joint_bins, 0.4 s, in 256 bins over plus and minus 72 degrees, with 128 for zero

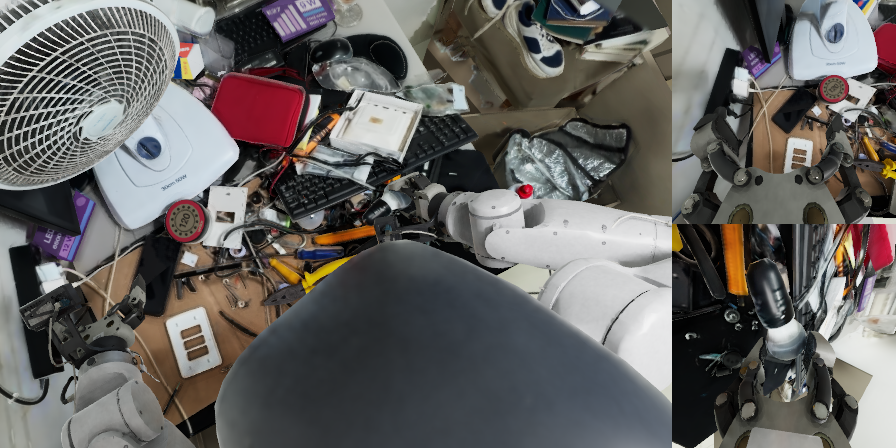R joints -130 -28 94 -139 -94 -15 44, 301 -276 96, 64 11 -76, 76 -26 60, 53. L joints 88 -85 -94 -126 77 -6 -65, 459 242 195, 80 -13 -59, -14 -99 3, 121. Camera 166 -6 1009, 18 -15 -97, -63 -78 0

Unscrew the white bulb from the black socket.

127 128 129 128 128 128 127 75 128 128 128 128 128 128 128 255
